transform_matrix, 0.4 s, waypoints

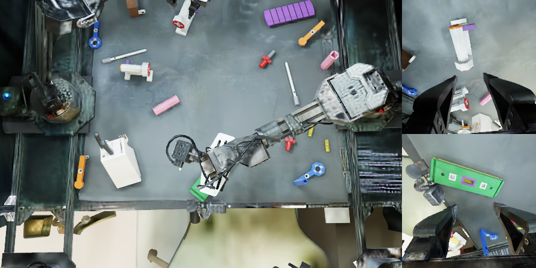R -215 -18 127, 2 -5 -100, 94 -35 4, 62. L 250 85 127, -12 8 -99, -50 -87 0, 44. Camera -291 28 1039, 18 1 -98, -1 -100 -1
right matrix: 0.347 0.938 0.024 -0.215 0.937 -0.345 -0.050 -0.018 -0.039 0.040 -0.998 0.127; gripper: 0.062
left matrix: 0.857 -0.501 -0.122 0.250 -0.496 -0.865 0.075 0.085 -0.143 -0.004 -0.990 0.127; gripper: 0.044

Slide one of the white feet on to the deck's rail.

right matrix: 0.551 0.834 0.012 -0.211 0.834 -0.550 -0.041 -0.016 -0.028 0.032 -0.999 0.135; gripper: 0.063
left matrix: 0.917 -0.370 -0.151 0.302 -0.366 -0.929 0.056 0.080 -0.161 0.004 -0.987 0.123
